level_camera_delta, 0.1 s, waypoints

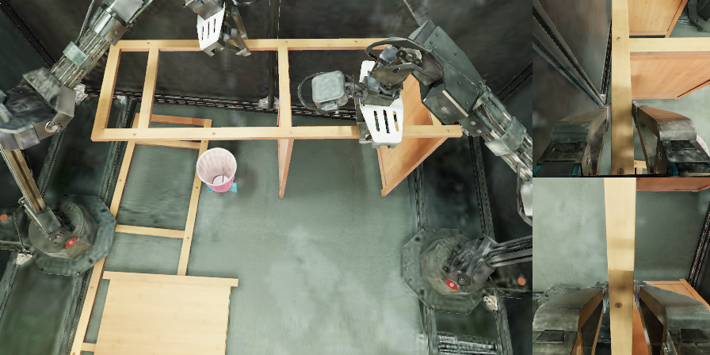R 184 552 315, -7 100 -1, -1 1 100, 21. L -35 553 520, 63 77 0, 0 0 -100, 19. Camera 890, 1 93 38, 100 -1 0

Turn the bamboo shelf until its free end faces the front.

R503500498501501500479 L500500500501499500481
